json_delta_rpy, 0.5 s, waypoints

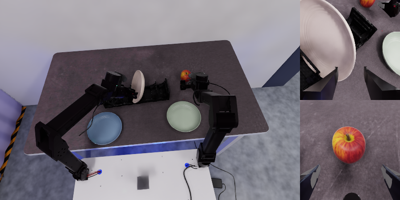R 464 -340 83, 82 3 -57, 1 -100 -3, 90. L 348 14 192, 39 -59 -71, -64 -72 25, 40. Camera -161 -45 941, 52 -3 -86, -10 -99 -3

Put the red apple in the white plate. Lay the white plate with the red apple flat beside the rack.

{"right": {"position": {"x": 41.7, "y": 4.0, "z": -15.9}, "rotation": {"roll": -1.8, "pitch": -3.4, "yaw": 0.2}, "grip": 0.99}, "left": {"position": {"x": 17.4, "y": -24.9, "z": -11.7}, "rotation": {"roll": -5.1, "pitch": 0.4, "yaw": 1.6}, "grip": 0.44}}
